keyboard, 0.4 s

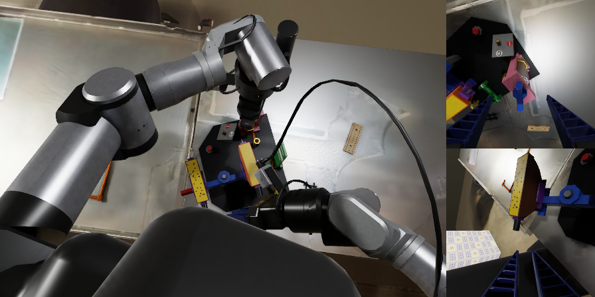R 23 806 44, -80 60 6, 57 72 40, 22. L 79 808 307, 1 100 0, 33 -1 94, 85. Camera 973, 0 97 25, 100 0 0

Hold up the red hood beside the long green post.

R> x1 L> r13
